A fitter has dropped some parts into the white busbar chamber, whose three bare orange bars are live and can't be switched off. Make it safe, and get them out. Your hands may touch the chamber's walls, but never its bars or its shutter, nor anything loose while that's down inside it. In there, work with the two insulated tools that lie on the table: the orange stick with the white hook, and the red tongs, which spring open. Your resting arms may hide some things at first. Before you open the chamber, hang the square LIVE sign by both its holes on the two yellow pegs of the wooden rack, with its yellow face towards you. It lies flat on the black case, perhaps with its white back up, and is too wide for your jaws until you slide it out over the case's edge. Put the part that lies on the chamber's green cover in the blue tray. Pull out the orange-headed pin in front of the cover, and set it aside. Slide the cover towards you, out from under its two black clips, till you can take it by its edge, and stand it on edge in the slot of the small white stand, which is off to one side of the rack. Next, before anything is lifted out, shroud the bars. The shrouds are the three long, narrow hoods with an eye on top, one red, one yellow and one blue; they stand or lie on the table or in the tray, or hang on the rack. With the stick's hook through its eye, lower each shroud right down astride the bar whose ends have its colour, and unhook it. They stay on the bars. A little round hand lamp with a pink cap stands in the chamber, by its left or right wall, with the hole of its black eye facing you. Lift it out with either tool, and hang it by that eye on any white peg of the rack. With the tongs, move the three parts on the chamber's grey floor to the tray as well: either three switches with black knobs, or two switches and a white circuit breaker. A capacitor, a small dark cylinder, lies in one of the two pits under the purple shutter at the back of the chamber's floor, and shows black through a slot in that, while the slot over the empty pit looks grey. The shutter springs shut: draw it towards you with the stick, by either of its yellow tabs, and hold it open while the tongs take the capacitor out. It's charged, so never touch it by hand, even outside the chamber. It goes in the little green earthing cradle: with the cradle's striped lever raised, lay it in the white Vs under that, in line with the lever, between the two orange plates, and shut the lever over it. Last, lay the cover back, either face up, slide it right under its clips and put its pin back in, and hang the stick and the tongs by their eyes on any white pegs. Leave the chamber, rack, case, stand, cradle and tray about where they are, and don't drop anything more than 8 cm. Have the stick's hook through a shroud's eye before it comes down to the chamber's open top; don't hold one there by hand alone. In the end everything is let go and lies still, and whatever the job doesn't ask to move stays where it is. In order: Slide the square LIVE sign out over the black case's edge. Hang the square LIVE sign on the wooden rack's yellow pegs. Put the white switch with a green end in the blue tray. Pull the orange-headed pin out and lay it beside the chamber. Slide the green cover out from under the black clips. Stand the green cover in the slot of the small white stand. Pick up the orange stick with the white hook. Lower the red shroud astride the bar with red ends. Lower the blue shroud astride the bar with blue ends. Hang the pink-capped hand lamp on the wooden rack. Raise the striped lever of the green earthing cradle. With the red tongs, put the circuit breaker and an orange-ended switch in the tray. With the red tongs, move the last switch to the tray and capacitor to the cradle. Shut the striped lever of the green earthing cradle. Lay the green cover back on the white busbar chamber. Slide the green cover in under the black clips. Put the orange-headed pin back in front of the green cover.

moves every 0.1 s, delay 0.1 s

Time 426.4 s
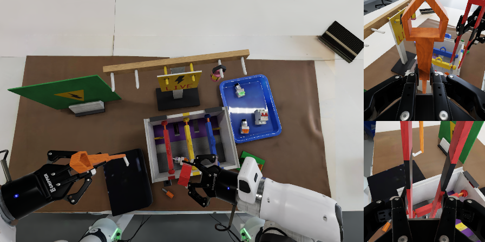C581 R505629232419557518522501597049e650588153 L456609243574552544552499414020e339613126

R498506503
R498506503
R498505503
R498504503
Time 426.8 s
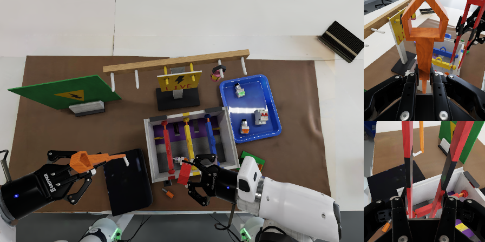C581 R505630233419556517522502598049e650588154 L456609243574552544552499414020e339613126

R499502502
R499501502
hold
hold
